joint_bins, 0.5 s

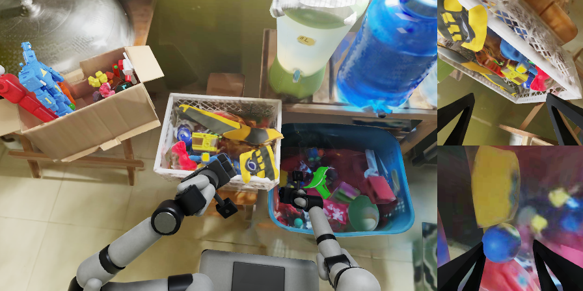R joints -5 9 -16 -64 28 39 -3, 468 -115 22, 39 31 -87, 7 -95 -30, 57. L joints 50 102 118 -142 21 -4 -86, 360 164 573, 57 -1 -82, -49 80 -35, 89. Camera 79 67 1388, 40 9 -91, 9 -99 -6

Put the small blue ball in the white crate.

126 128 129 133 126 125 123 129 128 128 128 128 128 128 128 252
